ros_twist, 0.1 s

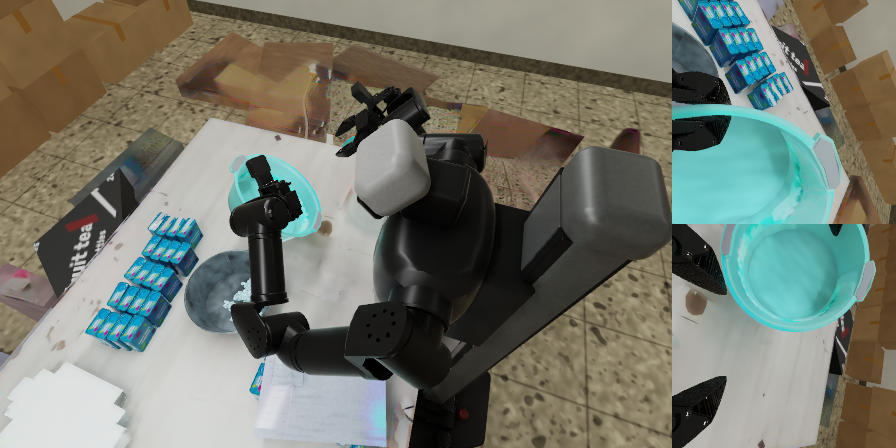R 363 -451 330, 70 26 -67, 34 -94 0, 92. L 537 -110 321, 74 -19 -64, -44 -86 -25, 7. Camera 51 429 1182, 19 -55 -81, -94 -33 0

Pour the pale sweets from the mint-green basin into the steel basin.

right_twist: {linear: {x: 0.000, y: 0.000, z: 0.000}, angular: {x: 0.00, y: 0.00, z: 0.00}}
right_gripper: {position: 0.092}
left_twist: {linear: {x: -0.072, y: -0.054, z: -0.111}, angular: {x: -0.36, y: 0.44, z: 0.22}}
left_gripper: {position: 0.000}
